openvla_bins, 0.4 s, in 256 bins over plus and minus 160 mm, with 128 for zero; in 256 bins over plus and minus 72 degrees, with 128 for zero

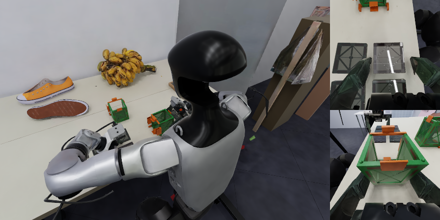R 7 53 753, -78 62 -8, -51 -56 65, 73. L -163 161 644, 56 38 74, 50 56 -66, 80. Camera 572, 0 -75 -66

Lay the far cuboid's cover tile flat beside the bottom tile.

127 128 125 128 126 128 187 127 127 127 128 128 128 255
